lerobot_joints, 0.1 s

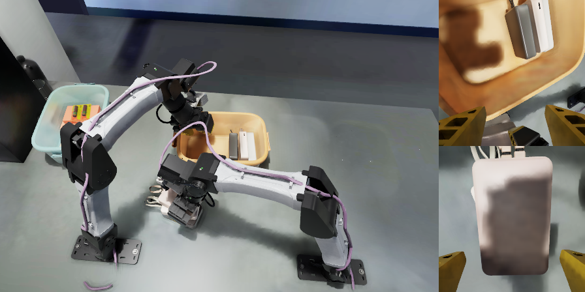R joints 74 119 105 -60 2 7, 133 103 112, 10 25 -96, 92 -39 0, 93. L joints -29 108 110 -76 21 -21, 324 89 210, 4 -43 -90, -20 -89 41, 58. Camera -177 5 863, 57 2 -82, 8 -100 3
{"right_j1.pos": 73.8, "right_j2.pos": 118.7, "right_j3.pos": 104.5, "right_j4.pos": -60.4, "right_j5.pos": 1.7, "right_j6.pos": 6.8, "right_grip.pos": 99, "left_j1.pos": -29.3, "left_j2.pos": 108.3, "left_j3.pos": 109.5, "left_j4.pos": -76.1, "left_j5.pos": 20.7, "left_j6.pos": -21.3, "left_grip.pos": 61}

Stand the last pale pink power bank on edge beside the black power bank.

{"right_j1.pos": 73.7, "right_j2.pos": 119.5, "right_j3.pos": 102.2, "right_j4.pos": -57.4, "right_j5.pos": 1.4, "right_j6.pos": 6.6, "right_grip.pos": 99, "left_j1.pos": -29.4, "left_j2.pos": 110.1, "left_j3.pos": 110.1, "left_j4.pos": -76.8, "left_j5.pos": 21.2, "left_j6.pos": -21.5, "left_grip.pos": 62}
